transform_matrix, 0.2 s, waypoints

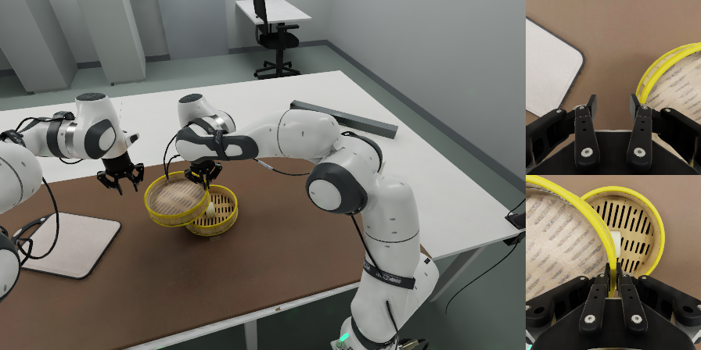R 549 -22 169, 0 1 -100, 7 -100 -1, 10. L 562 234 207, 1 3 -100, 9 -100 -3, 45. Camera -213 -11 897, 71 -21 -68, -28 -96 0
right matrix: 0.998 0.069 0.001 0.549 0.069 -0.998 0.005 -0.022 0.001 -0.005 -1.000 0.169; gripper: 0.010
left matrix: 0.996 0.094 0.012 0.562 0.093 -0.995 0.034 0.234 0.015 -0.033 -0.999 0.207; gripper: 0.045

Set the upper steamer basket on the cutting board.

right matrix: 0.998 0.066 0.001 0.566 0.066 -0.998 -0.001 0.013 0.000 0.001 -1.000 0.162; gripper: 0.000
left matrix: 0.997 0.073 -0.003 0.554 0.073 -0.997 0.000 0.226 -0.003 0.000 -1.000 0.204; gripper: 0.046
